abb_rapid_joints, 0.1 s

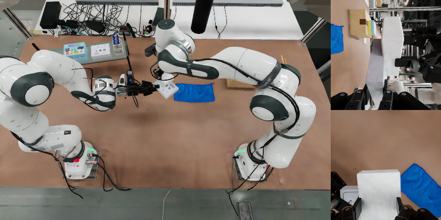R joints 61 21 -8 -88 3 110 11, 394 18 301, 1 1 -100, 66 -75 0, 59. L joints 8 7 -43 -150 -126 110 74, 331 56 263, 9 -100 0, 0 0 100, 25. Camera -204 25 1159, 40 -2 -91, 1 -100 2
T_ROB_R: MoveAbsJ [60.7,21.0,-8.1,-87.7,2.8,109.8,11.3], vmax, fine, tool0;
T_ROB_R: g_MoveTo 59.1;
T_ROB_L: MoveAbsJ [7.7,7.0,-43.2,-150.3,-125.9,109.6,74.2], vmax, fine, tool0;
T_ROB_L: g_MoveTo 24.7;

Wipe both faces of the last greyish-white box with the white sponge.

T_ROB_R: MoveAbsJ [61.8,13.6,-7.9,-98.1,1.9,112.3,12.4], vmax, fine, tool0;
T_ROB_R: g_MoveTo 20.0;
T_ROB_L: MoveAbsJ [7.8,6.9,-43.2,-150.3,-125.9,109.4,74.1], vmax, fine, tool0;
T_ROB_L: g_MoveTo 0.1;
